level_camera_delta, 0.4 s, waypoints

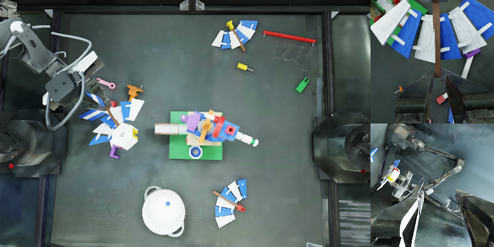R 92 344 -192, -96 23 14, -27 -84 -47, 39. L -207 545 96, 48 72 -49, -75 5 -66, 8. Camera 694, -2 100 9, 100 2 0

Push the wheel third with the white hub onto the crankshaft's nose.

R499504499510502497508 L502493477492495496492
